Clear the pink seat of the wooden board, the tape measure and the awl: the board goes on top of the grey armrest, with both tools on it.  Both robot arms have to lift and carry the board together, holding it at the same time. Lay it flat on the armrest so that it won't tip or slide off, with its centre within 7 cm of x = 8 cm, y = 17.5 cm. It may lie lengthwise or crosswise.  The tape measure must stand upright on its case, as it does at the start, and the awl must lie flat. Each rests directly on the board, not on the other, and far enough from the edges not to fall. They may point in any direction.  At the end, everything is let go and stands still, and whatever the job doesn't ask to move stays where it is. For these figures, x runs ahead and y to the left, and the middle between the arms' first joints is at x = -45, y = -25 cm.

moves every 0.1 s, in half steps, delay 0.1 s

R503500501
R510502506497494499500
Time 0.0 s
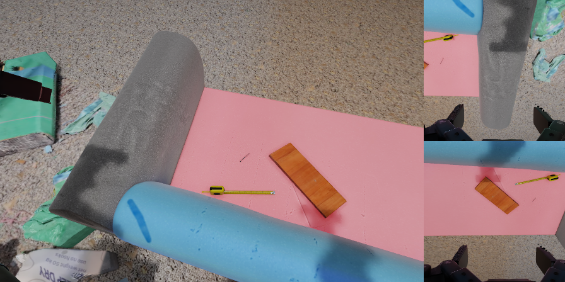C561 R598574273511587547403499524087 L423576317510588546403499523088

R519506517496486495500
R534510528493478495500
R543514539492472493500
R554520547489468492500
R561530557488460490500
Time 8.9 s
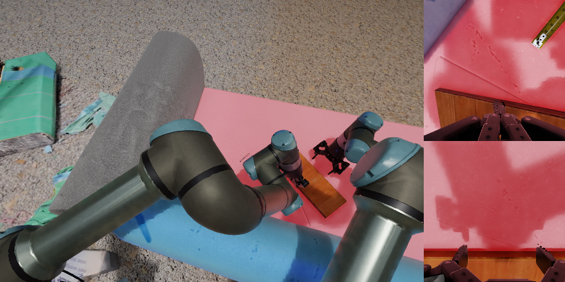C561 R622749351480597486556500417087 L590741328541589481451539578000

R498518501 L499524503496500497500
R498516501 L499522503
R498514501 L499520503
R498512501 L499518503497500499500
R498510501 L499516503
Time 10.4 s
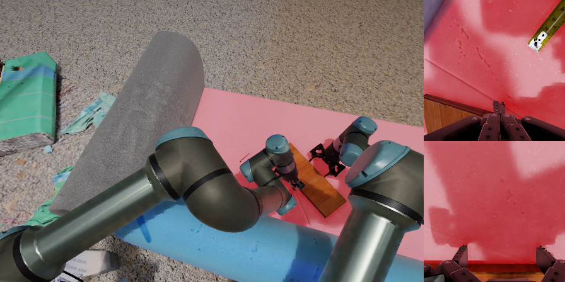C561 R621756351480597486556500417087 L591751328543587478452543577000

R497504499 L502504504
R496502497 L502502504
R496502497 L500502504
R494502496 L502502504
R495500498 L502502504
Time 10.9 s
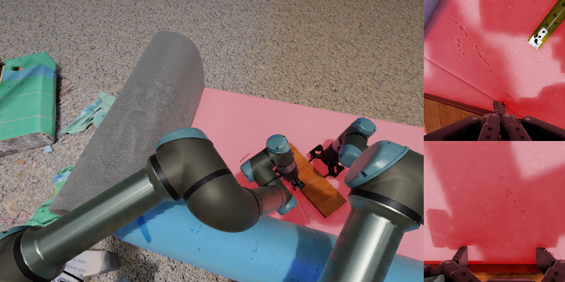C561 R621757350480597486556500417087 L591752329543587478452543577000

R494500496 L502500504
R495498498 L503500505
R494498496 L503498505
R494498496 L503500505
R494498496 L503498505
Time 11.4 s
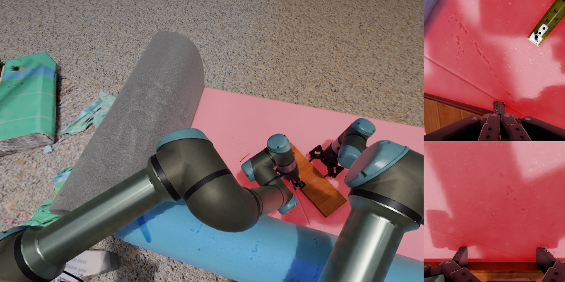C561 R620757350480597486556500417087 L592752329543588477452543576000

R495498498 L503498505
R493498499 L503496505
R492498497 L503496505
R492498497 L503496505
R492498497 L503496505
R492498497 L503496505
R492498497 L503496505
R492498497 L503496505
R493498499 L503496505
R493498499 L503496505
R492500497 L503496505
R492500497 L503496505
R492500497 L503496505
R491502495 L505492506
R490506494 L510488506
R490494494 L510476506
R490480494 L510464506
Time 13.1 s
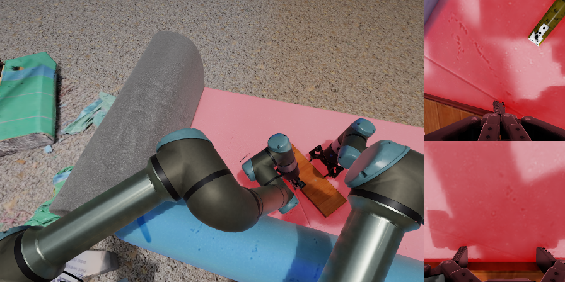C561 R620757350480597487556500417087 L592752329542588477452543576000

R488468493 L507454505
R490464494 L508450507
R488466495 L508450507
R489468496 L508452507
R489482496 L508464507
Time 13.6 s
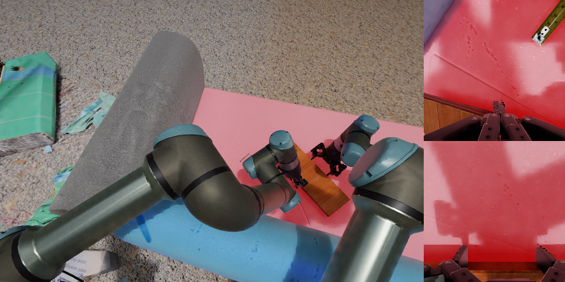C561 R620750350481597487556500417087 L592746329542588477452543576000

R489492496 L508476507
R488500495 L508484507
R488500495 L508484507
R488500495 L508484507
R491500495 L511484508
R491500495 L511484508
R489500496 L509484509
R488500495 L508486507
R488500495 L508486507
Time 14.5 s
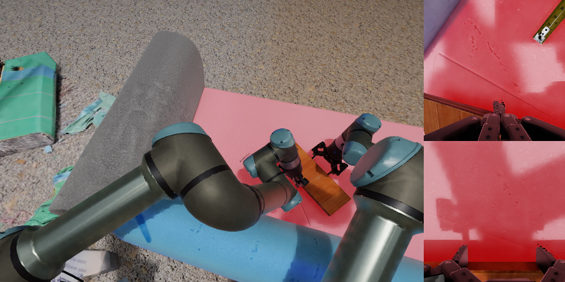C561 R620749350481597487556500417087 L592744329542588477452543576000

R488500495 L508486507
R488502495 L508486507
R488502495 L508486507
R479498494499504503500 L498484510501502497500
R471496496499508503500 L486480513501506497500
R467496496499508503500 L483480515501508497500
R466494499499508503500 L482478518503508496500
R465494497499508503500 L481480516503508496500
R466494499499508503500 L483478515501508497500
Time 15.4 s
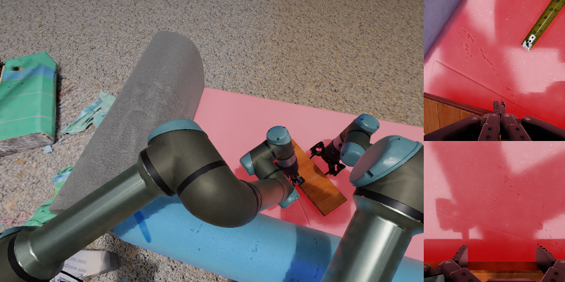C561 R617748350480597488551500414087 L588743330541588475455543578000

R468494498498506501500 L485478514501508497500
R466494499498506501500 L484478517501508497500
R468494498499506503500 L486478516502508495500
R465494497499508503500 L483478515503508496500
R465494497499508503500 L481478516503508496500
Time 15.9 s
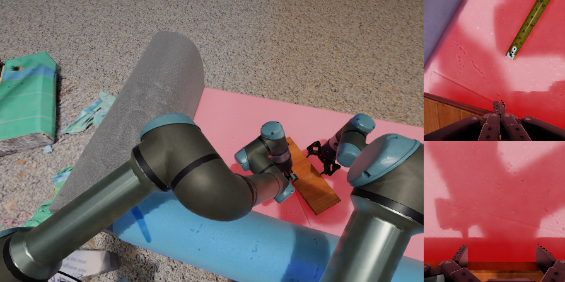C561 R612747350479597489546500411087 L582742332539588472460544581000

R466494499498508501500 L486478516501508497500
R466494499499506503500 L486480516501508497500
R465494497499508503500 L483480515501508497500
R465494497501506502500 L485478514503508496500
R465494497499508503500 L485478514503508496500
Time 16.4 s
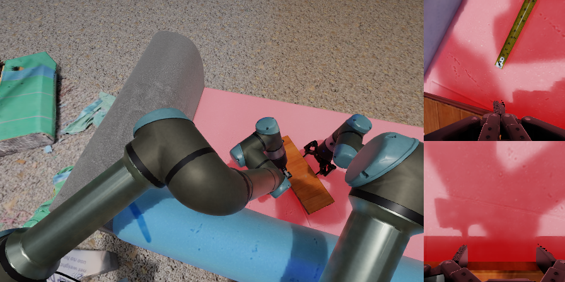C561 R607746350478597491540500408087 L576741334537588469465544583000

R466494499499506503500 L486478516503508496500
R465494497499508503500 L486478516503508496500
R466494499 L486480513500508496500
R468494498499506503500 L488480512500506496500
R468494498499506503500 L489480514501506497500
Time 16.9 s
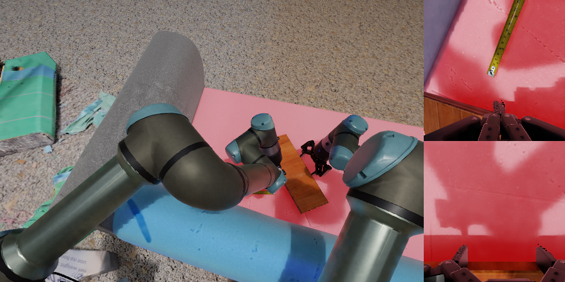C561 R603745350478597492535500406087 L571740336535588468469544585000

R471496496499506503500 L493482512503506496500
R472496498 L495482512503506496500
R473496500499504503500 L496482511503506496500
R474494497 L496480511
R474496497 L496482511
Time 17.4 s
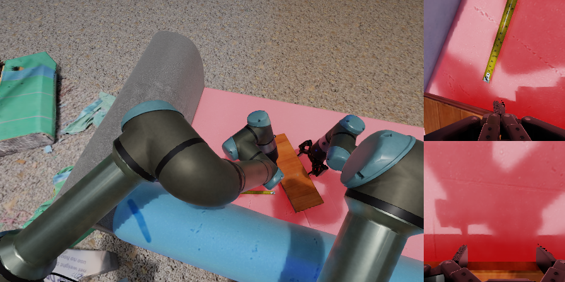C561 R600744350477597493531500405087 L567739337534588466474544586000

R475496499499502503500 L500482509501504497500
R477498498 L500484509
R479496497 L503482510
R479496499501502502500 L504482509502502495500
R479496499 L504482509
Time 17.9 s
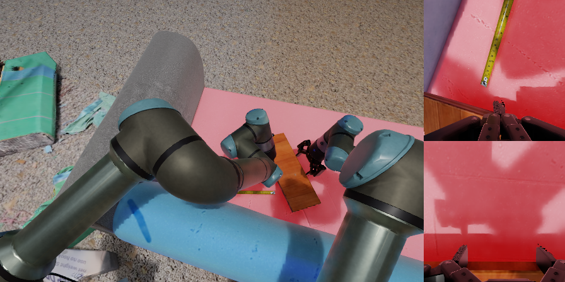C561 R598743350477597493529500404087 L565739338533588465475544586000

R479498497 L503482507
R481496498 L506482508503502496500
R481498498499502503500 L506482508
R481498498 L506482508
R481498498 L506482508503502496500
